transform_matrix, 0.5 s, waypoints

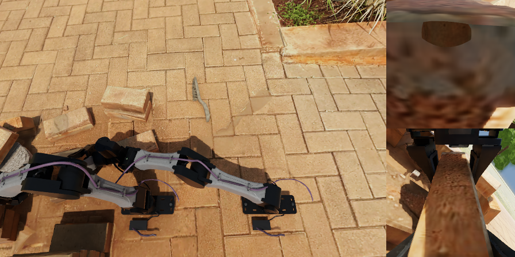R 144 510 120, -8 98 -15, 65 17 74, 50. L 127 613 114, 75 3 -66, 65 15 74, 50. Camera -170 34 966, 47 2 -88, 0 -100 -2
right matrix: -0.758 0.647 -0.083 0.144 0.038 0.171 0.984 0.510 0.651 0.743 -0.155 0.120; gripper: 0.050
left matrix: -0.124 0.654 0.747 0.127 0.988 0.147 0.035 0.613 -0.087 0.742 -0.664 0.114; gripper: 0.050

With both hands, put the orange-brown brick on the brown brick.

right matrix: -0.795 0.606 -0.030 0.161 0.073 0.145 0.987 0.512 0.603 0.782 -0.159 0.108; gripper: 0.009
left matrix: -0.095 0.625 0.774 0.146 0.993 0.118 0.026 0.616 -0.075 0.771 -0.632 0.102; gripper: 0.010
